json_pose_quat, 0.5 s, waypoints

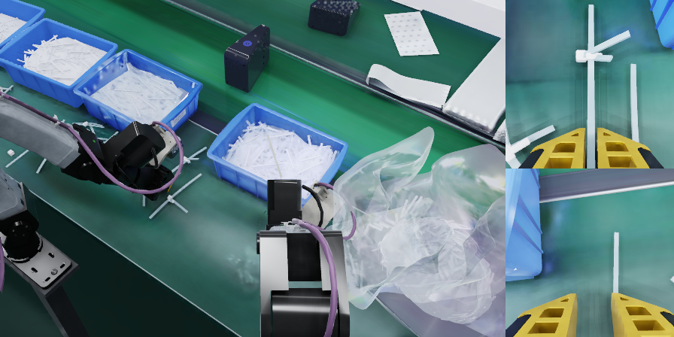R 351 -127 34, 69 1 -73, -6 -100 -6, 21. L 285 203 22, 65 -1 -76, -2 -100 0, 4. Camera -191 -387 932, 51 39 -77, 60 -80 0
{"right": {"position": [0.351, -0.127, 0.034], "rotation": [0.018, -0.928, 0.038, -0.369], "gripper": 0.021}, "left": {"position": [0.285, 0.203, 0.022], "rotation": [0.004, 0.939, -0.009, 0.343], "gripper": 0.004}}

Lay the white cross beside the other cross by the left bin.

{"right": {"position": [0.358, -0.139, 0.028], "rotation": [-0.015, -0.919, 0.063, -0.389], "gripper": 0.022}, "left": {"position": [0.285, 0.208, 0.022], "rotation": [-0.009, 0.934, 0.009, 0.358], "gripper": 0.000}}
